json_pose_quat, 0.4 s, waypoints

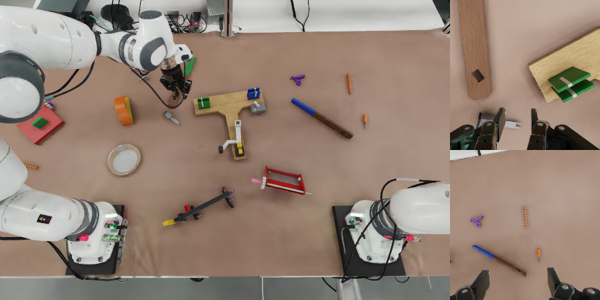R 568 -549 507, 5 -6 -100, -14 -99 5, 70. L 512 219 110, -14 -8 -99, -28 -95 11, 32. Camera -53 19 934, 35 1 -94, 0 -100 -1
{"right": {"position": [0.568, -0.549, 0.507], "rotation": [0.026, 0.997, -0.070, 0.026], "gripper": 0.070}, "left": {"position": [0.512, 0.219, 0.110], "rotation": [0.048, 0.986, -0.143, -0.065], "gripper": 0.032}}

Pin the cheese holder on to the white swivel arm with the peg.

{"right": {"position": [0.527, -0.579, 0.357], "rotation": [0.021, 0.997, -0.079, 0.018], "gripper": 0.040}, "left": {"position": [0.604, 0.364, 0.102], "rotation": [0.061, 0.964, -0.252, 0.061], "gripper": 0.033}}
